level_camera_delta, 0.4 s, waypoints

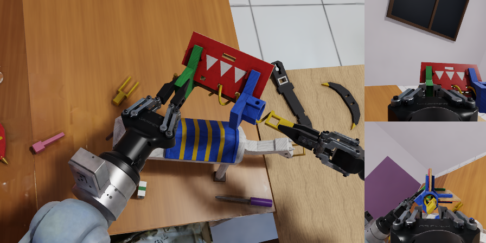R 250 585 218, -84 24 49, 49 73 47, 32. L 89 610 297, 52 10 85, 83 -27 -48, 14. Camera 872, 13 93 35, 99 -14 0

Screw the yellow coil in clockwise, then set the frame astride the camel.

R502500502581477452501 L500500500500500500486
